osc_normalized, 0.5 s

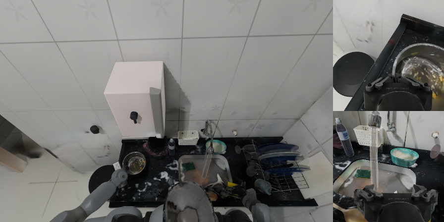R 292 -342 166, 77 22 -60, 27 -96 0, 102. L 427 422 49, 54 18 -82, 43 -90 8, 5. Camera -67 41 1305, 65 3 -76, 1 -100 -3

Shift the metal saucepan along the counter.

[0.000, 0.000, 0.000, 0.000, 0.000, 0.000, -1.00, 0.021, 0.044, -0.063, -0.003, -0.002, 0.036, 1.00]
